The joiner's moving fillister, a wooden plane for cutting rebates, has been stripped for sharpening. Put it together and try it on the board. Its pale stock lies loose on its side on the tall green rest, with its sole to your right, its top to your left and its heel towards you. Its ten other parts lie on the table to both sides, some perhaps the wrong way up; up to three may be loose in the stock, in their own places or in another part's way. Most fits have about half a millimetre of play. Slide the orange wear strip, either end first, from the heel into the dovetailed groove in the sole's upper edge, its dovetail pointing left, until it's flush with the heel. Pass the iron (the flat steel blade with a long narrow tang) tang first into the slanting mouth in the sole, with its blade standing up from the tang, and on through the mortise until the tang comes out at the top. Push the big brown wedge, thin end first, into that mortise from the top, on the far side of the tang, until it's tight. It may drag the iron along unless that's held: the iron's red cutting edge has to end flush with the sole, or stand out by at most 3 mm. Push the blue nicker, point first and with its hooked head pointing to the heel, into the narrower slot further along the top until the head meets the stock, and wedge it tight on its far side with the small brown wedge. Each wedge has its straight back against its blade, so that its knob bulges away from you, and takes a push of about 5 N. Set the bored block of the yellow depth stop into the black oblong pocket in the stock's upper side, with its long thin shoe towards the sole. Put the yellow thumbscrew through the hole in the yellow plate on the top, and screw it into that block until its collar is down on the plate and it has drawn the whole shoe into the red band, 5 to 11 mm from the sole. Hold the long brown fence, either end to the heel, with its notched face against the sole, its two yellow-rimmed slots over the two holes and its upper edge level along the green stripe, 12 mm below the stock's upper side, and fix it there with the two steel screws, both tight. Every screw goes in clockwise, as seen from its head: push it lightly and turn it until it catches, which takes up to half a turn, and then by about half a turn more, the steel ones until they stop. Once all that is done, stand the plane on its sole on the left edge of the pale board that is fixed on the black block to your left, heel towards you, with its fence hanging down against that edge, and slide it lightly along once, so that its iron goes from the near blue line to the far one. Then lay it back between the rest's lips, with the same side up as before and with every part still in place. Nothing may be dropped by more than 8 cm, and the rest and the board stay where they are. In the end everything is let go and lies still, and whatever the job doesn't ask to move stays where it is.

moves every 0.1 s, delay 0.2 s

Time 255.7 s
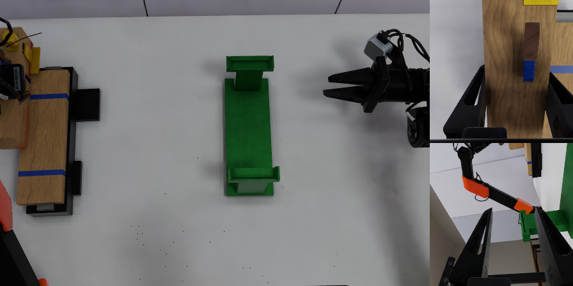C572 R548700336400500500500598483040 L405708340499593536600499506046

L500499503
L500499503
L500499503
L500499503
L500499502
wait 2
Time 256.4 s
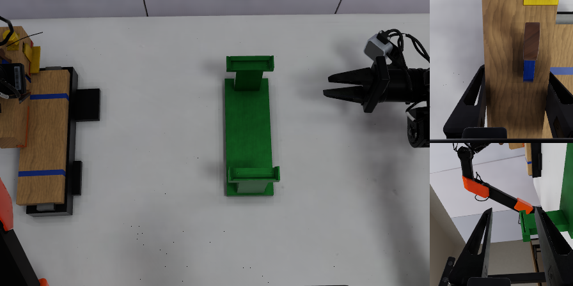C572 R548700336400500500500598483040 L405708341499593536600499506046

hold
L496494498
L491489496
L491477489501500499490
L492465483503499500490
L505453479505499496490
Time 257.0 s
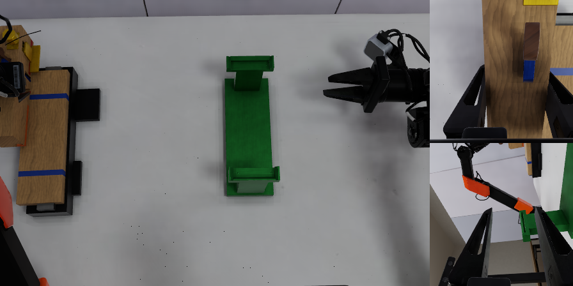C572 R548700336400500500500598483040 L405707341500593536600498505046

L515444476507499493490
L527444477507500489490
L537447478507501487490
L536461483505500487490
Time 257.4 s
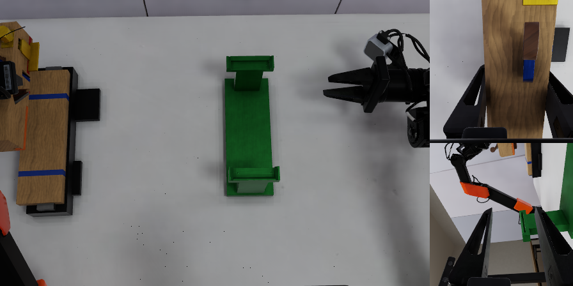C572 R548700336400500500500598483040 L410694335510591539599487505046

L534473486503501488490
L529479487502501489490
L530480487502501488490
L532480488502501487490
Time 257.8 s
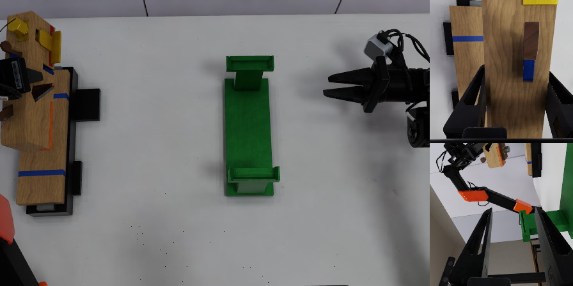C572 R548700336400500500500598483040 L425682331527586544595468503046

L531481489503502488490
L531483490503502488490
L533484489502501487490
L531485489502502488490
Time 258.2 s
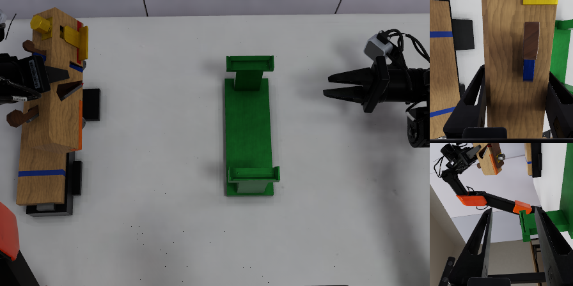C572 R548700336400500500500598483040 L438677329543578545587451501046

L533485489503503488490
L534486490503502487490
L531488490503502488490
L532488489503502488490
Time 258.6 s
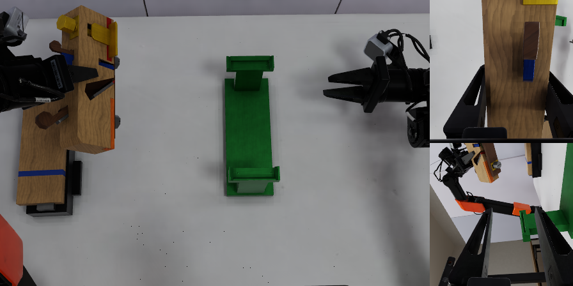C572 R548700336400500500500598483040 L451674328557569545577436500046

L534488490503502487490
L532488490503503488490
L533490491503503487490
L534491493503502486490
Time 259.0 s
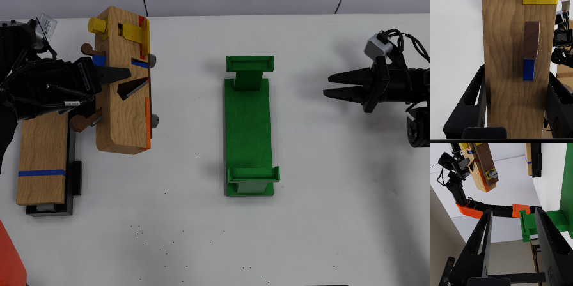C572 R548700336400500500500598483040 L465672327569557544564423499046

L529492492503503489490
L529493491503503489490
L532493494503502486490
L524494495503502490490
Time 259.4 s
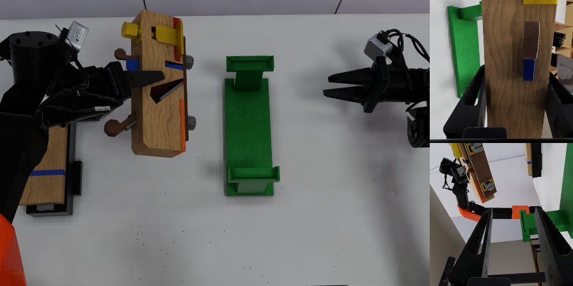C572 R548700336400500500500598483040 L480672325579543543548412499046

L525497494503503490490
L529498498502501487490
L522498499503501491490
L524502497502501492490
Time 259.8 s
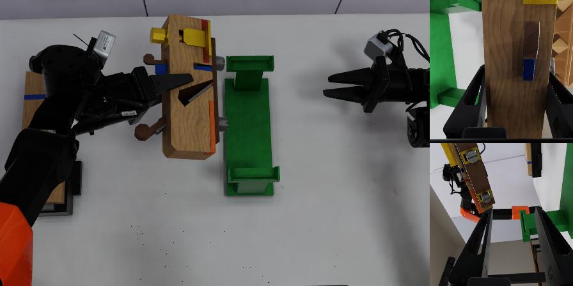C572 R548700336400500500500598483040 L490673325586531541535406498046

L527503500501500488490
L520501500503500491490
L522507499502501492490
L524509502501499489490
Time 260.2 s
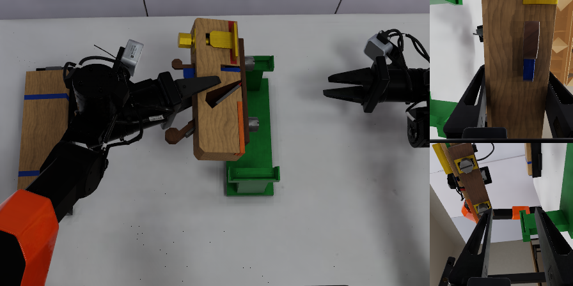C572 R548700336400500500500598483040 L502676323590518539520402498046

L520506502502499492490
L516512501501500494490
L511511503501498494490
L509509504502498494490
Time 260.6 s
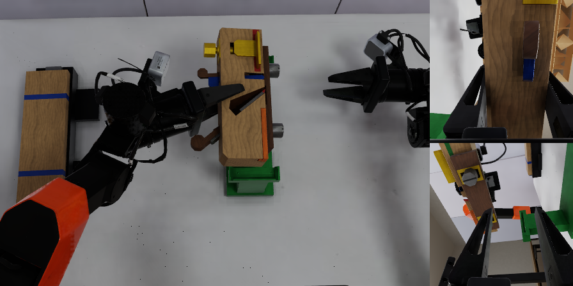C572 R548700336400500500500598483040 L511681323592509538509400501046

L508508503501498496490
L504503504502498497490
L500500504502498497490
L498497504503498497490
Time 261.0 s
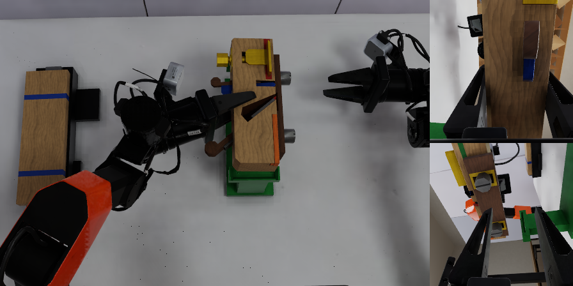C572 R548700336400500500500598483040 L515686323593505538505400503046

L497497504503498498490
L497497504503498498490
L497497504503497498490
L498497504503497498490
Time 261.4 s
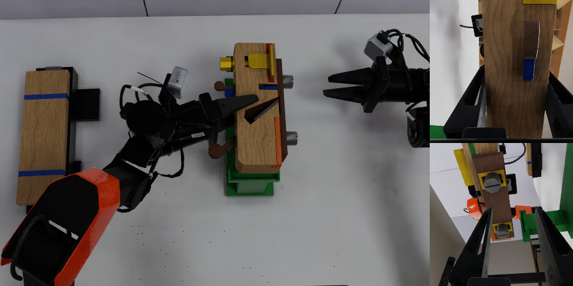C572 R548700336400500500500598483040 L516690323593505537503400505046

L498495504503498498490
L496492504504498498490
L495489504504498498490
L495488504504497498490
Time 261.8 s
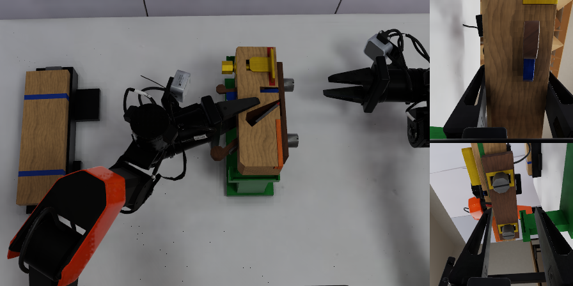C572 R548700336400500500500598483040 L517693323593505537503400506046

L495487504504497498490
L495487504504497498490
L496489503504498498490
L497491502503499499490
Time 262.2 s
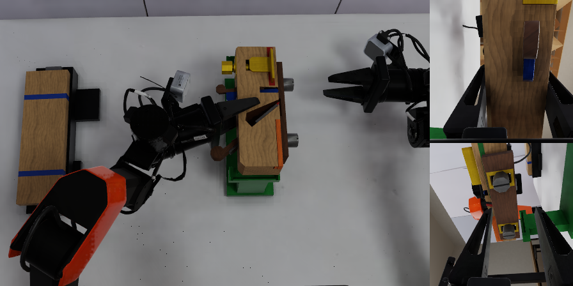C572 R548700336400500500500598483040 L517692323592504538502400505046

L498496502
hold
hold
hold
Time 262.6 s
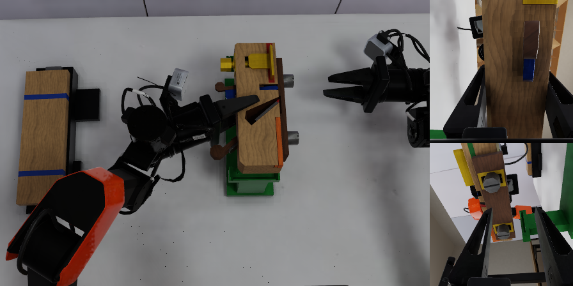C572 R548700336400500500500598483040 L517690323592502538501400503046

L497503503502500499490
L494508504503501498490
L494514504
L497521503
L499519501497500501490
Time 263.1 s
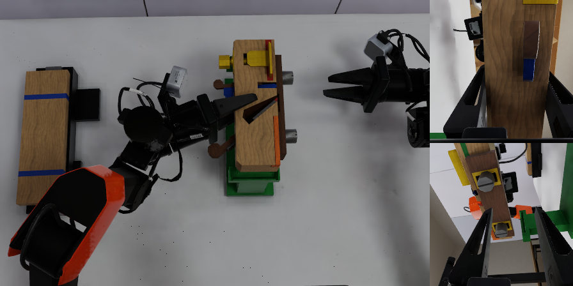C572 R548700336400500500500598483040 L515689324593497538498400497046

L500514500
L500511499
L500509500
L500510500
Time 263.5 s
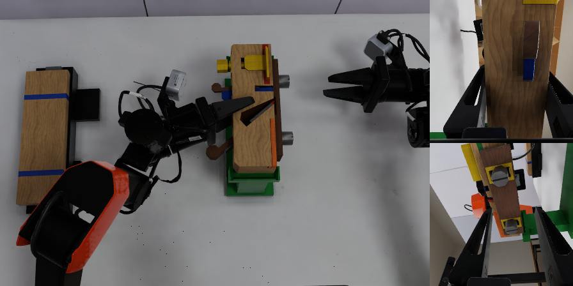C572 R548700336400500500500598483040 L515694324593498538499400498046

L500511500
L500512499
L499513499
L499510499
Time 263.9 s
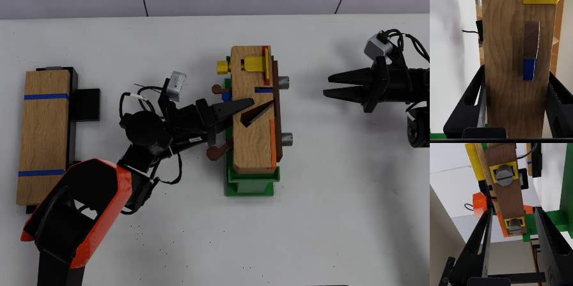C572 R548700336400500500500598483040 L515696324593498538499400498046

L500508500
L500508500
L500508500
L500508500
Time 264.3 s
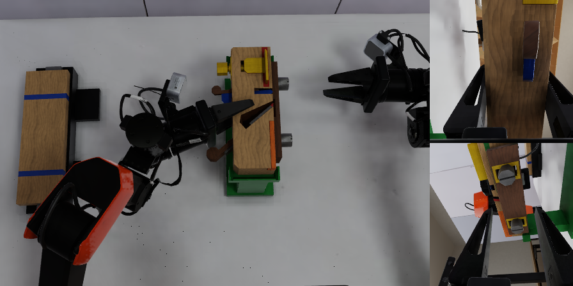C572 R548700336400500500500598483040 L515696324593497538498400498046

L500508500
L500508500
L499508500
L499507500
L499507500
L499506500
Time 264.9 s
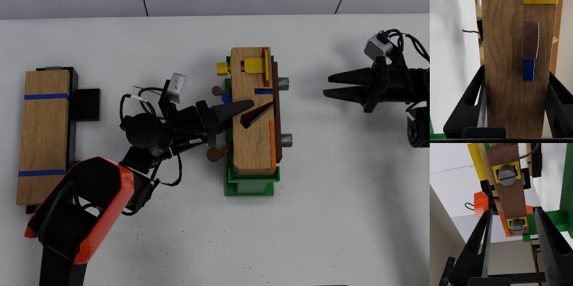C572 R548700336400500500500598483040 L515696324593497537498400497046

L499506500
L499506500
L500505500
L500504500
L500504500
L500504500
L500504500
L500503500
L500503500
L500503500
L500502500
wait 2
L500501500499500500523
L500501500500500500523
L500500500501500500519
L501498499
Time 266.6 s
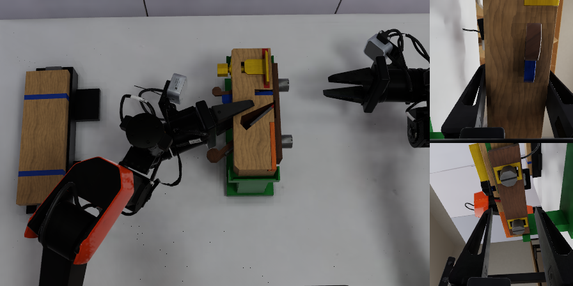C572 R548700336400500500500598483040 L515697324593498537498400499056

hold
hold
hold
L493499497
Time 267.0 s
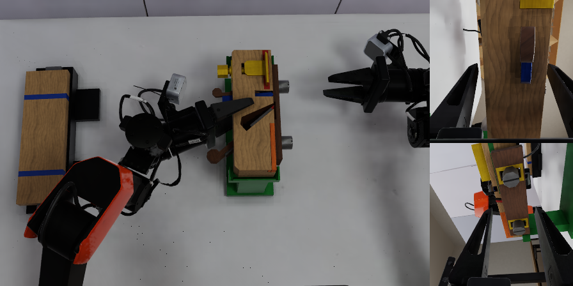C572 R548700336400500500500598483040 L515697324593497537498400499067

L485498494
L478498493
L478496493
L480497494
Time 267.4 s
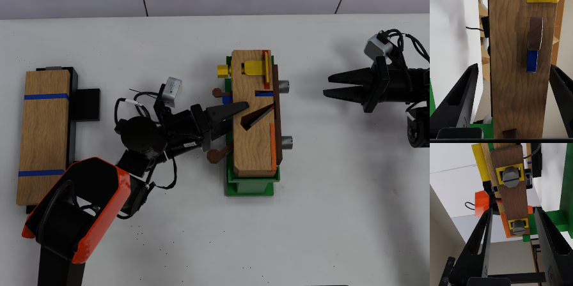C572 R548700336400500500500598483040 L511698322593498537499400499067

L484497495500500501500
L489497498
L491496498
L492498497
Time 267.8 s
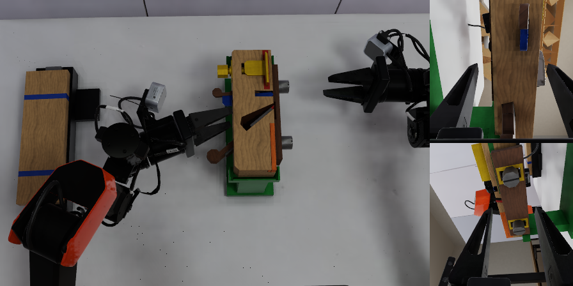C572 R548700336400500500500598483040 L506698320593499537499400499067

L492499497
L492498497
L491498497500500501500
L492498498
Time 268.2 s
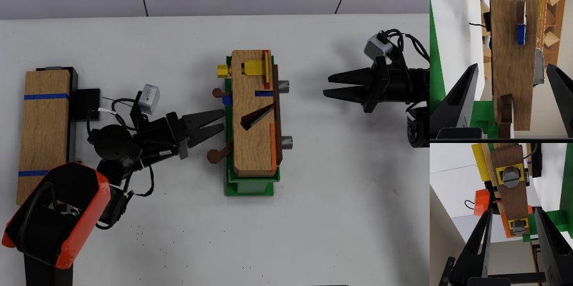C572 R548700336400500500500598483040 L503698319593499537500400499067

L495497499
L497498499
hold
hold
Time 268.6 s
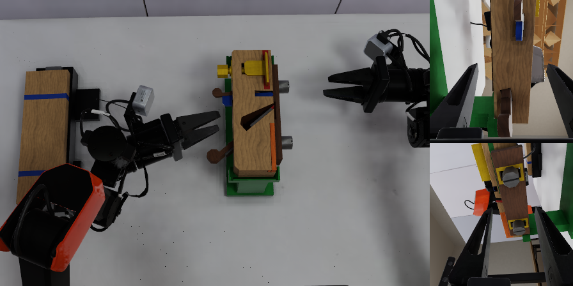C572 R548700336400500500500598483040 L501697318593500537500400499067

hold
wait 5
L499486496502500498513
L497471491505501497513
L495453485510502496507
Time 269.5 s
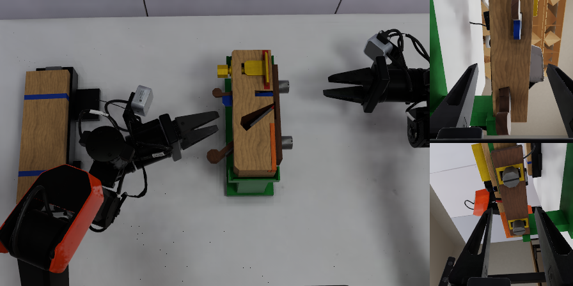C572 R548700336400500500500598483040 L500696318593500537500400499073

L495441481514502495500
L496435479518500495500
L497434477520499495500
L499436476521498495500
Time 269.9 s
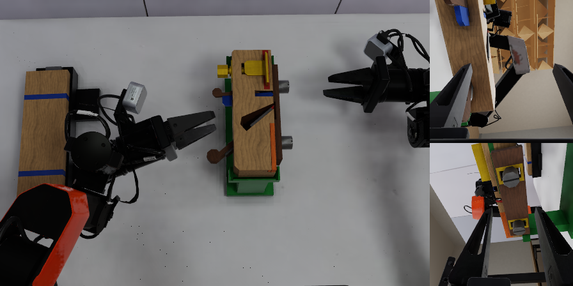C572 R548700336400500500500598483040 L498679312593491535496401484080

L501439475521497496500
L503444475520495496500
L504446474520494496500
L506451471519493497500
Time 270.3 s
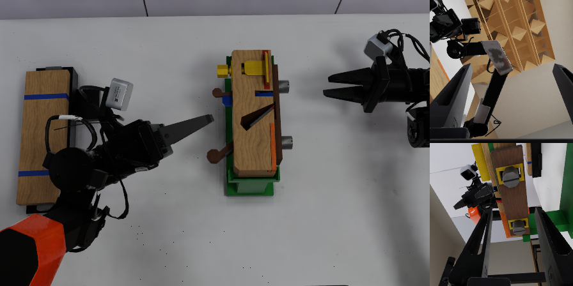C572 R548700336400500500500598483040 L498659306590478537495409458080

L508455470518492497500
L512468465515491501500
L516480462512489504500
L518499462506493507500
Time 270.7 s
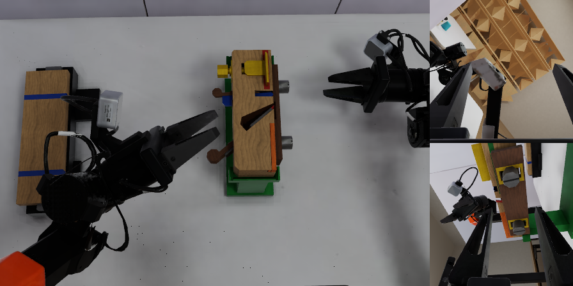C572 R548700336400500500500598483040 L501645298584470545505422438080

L519513464501497509500
L516520472499497509500
L515525476498499510500
L514530478498500511500
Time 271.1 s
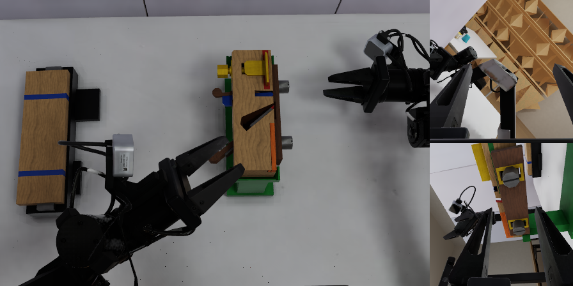C572 R548700336400500500500598483040 L506647289581475553521427435080

L513532480497499512500
L512534481497499513500
L511535481498500513500
L510537482498500513500
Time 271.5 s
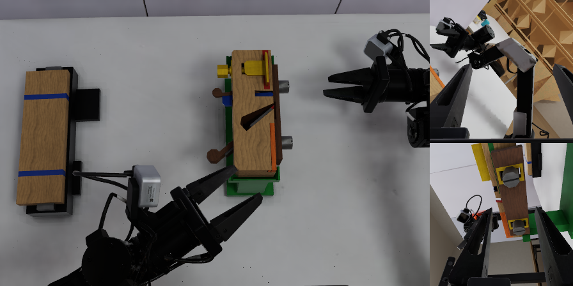C572 R548700336400500500500598483040 L510660281581492558537430439080

L507525488499501508500
L507527489499501510500
L505532490500499512500
L505535488500499513500
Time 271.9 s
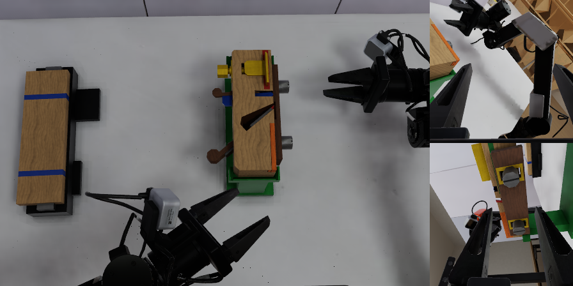C572 R548700336400500500500598483040 L512671277581504559547435440080

L505538489500499514500
L505540490501499516500
L504535492501499514500
L503535496502498514500
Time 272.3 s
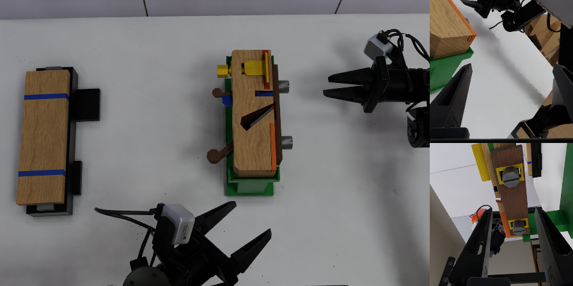C572 R548700336400500500500598483040 L513682275577516562558444441080

L502538499504496516500
L503529499503497512500
L503530504503497513500
L501532511505494515500
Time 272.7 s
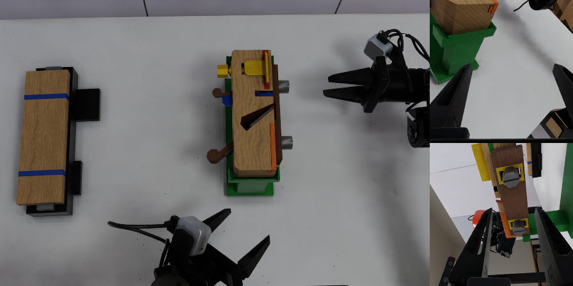C572 R548700336400500500500598483040 L513696274569529567572460443080

L502534519507492516500
L504533521507492516500
L503524516504494511500
L503518515503496508500
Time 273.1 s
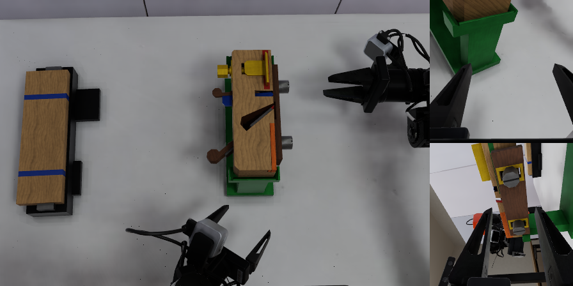C572 R548700336400500500500598483040 L512706280556534575583480447080

L502514516504496507500
L502511516504495506500
L502512513502496505500
L502508509501497503500
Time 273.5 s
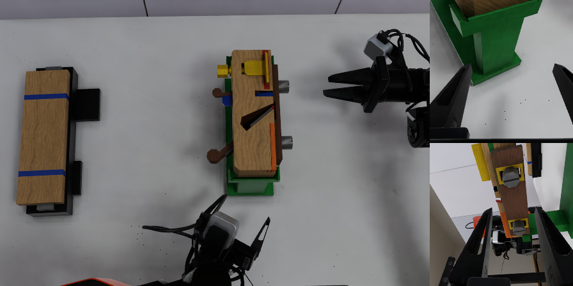C572 R548700336400500500500598483040 L512710285550535579586490451080

L501506508502497503500
L502504508502498502500
L502505508501498502500
L501505508502497502500
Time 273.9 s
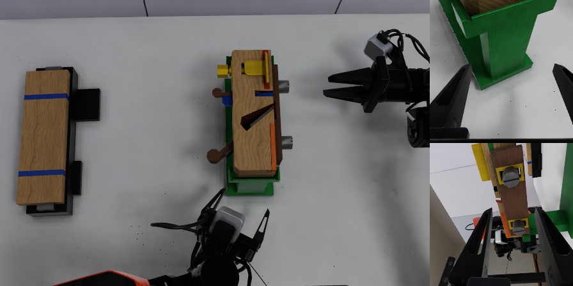C572 R548700336400500500500598483040 L512713288544536582589496454080

L501504508502498502500
L501504506
L501502504
L502500502
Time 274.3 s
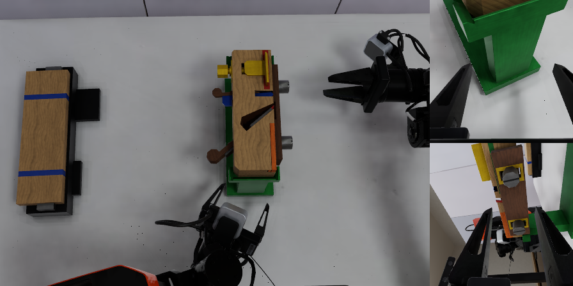C572 R548700336400500500500598483040 L512715291541535584590499456080

L502500501
L502499501
hold
hold
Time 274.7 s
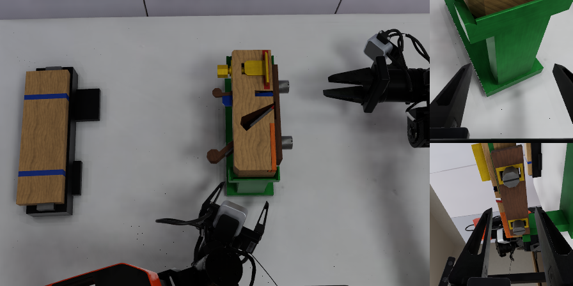C572 R548700336400500500500598483040 L512715291541535584590499456080

hold
hold
L504503506
L508506513
L508508516
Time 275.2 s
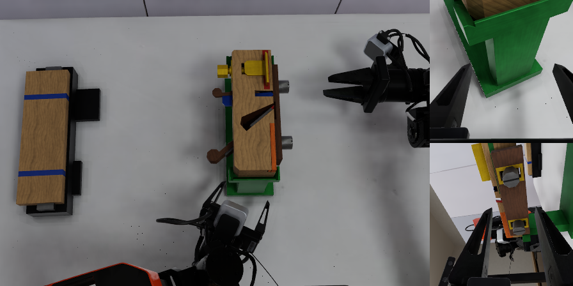C572 R548700336400500500500598483040 L513715292542535584590499456080

L507508515
L505507512
L504506510
L502504506500499501460
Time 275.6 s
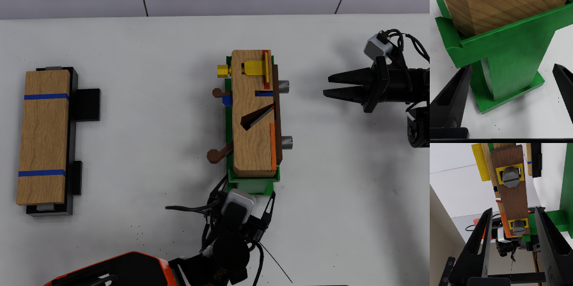C572 R548700336400500500500598483040 L516717297541535584590499456080

L500502503500499501460
L500500500500500500460
L501500499500501500460
L501500499500501500460
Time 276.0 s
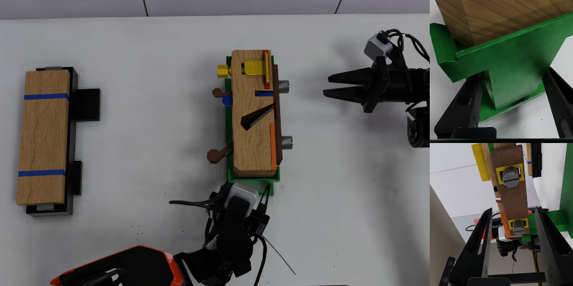C572 R548700336400500500500598483040 L516718299540535585590500457055

L501501499500501500460
L500500496
L500500493
L499499492
L497501492
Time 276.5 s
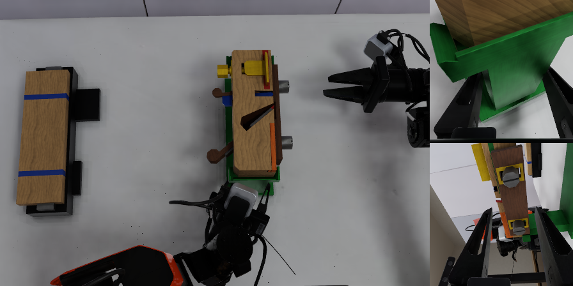C572 R548700336400500500500598483040 L516718299540535585590500457055

L496502490
L497501489
L497502488
L496502487
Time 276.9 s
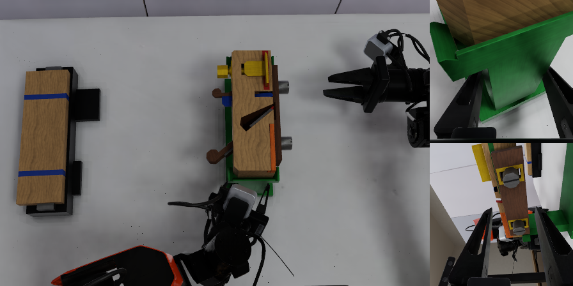C572 R548700336400500500500598483040 L516718299540534585590500457055

L496502486
L496502486
L497502488
L498502490
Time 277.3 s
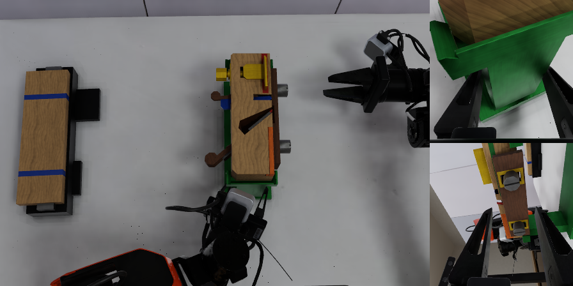C572 R548700336400500500500598483040 L515718297540534585590500457055

L499502492
L499502492
L499502492
L499502492
L499502492
L499502492
L499502492
L499502492
L499502492
L499502492
L499502492
L499502492499501501526
L499502492499501501526
